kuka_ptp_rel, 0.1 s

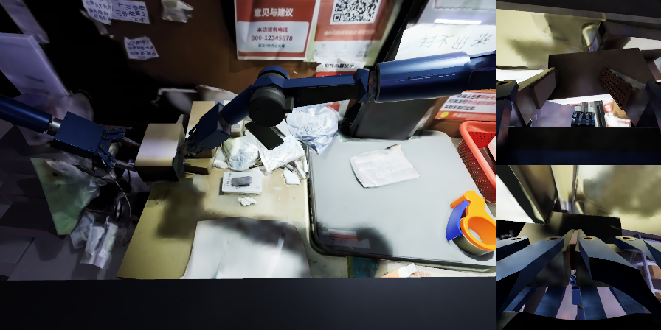R joints 3 83 -72 -81 -30 -16, 453 172 150, 11 69 -72, -99 1 -14, 0. L joints 28 7 -99 21 -46 108, 434 301 139, 8 -71 -70, 99 1 11, 60. Torso joints 37. Base. Head 0 53. Camera 23 1 648, 60 -1 -80, -1 -100 0

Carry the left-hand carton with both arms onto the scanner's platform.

R: PTP_REL {A1 -0.16, A2 -0.37, A3 -1.46, A4 -1.98, A5 0.19, A6 2.18}
L: PTP_REL {A1 0.45, A2 -0.97, A3 -1.30, A4 -0.16, A5 0.42, A6 0.42}
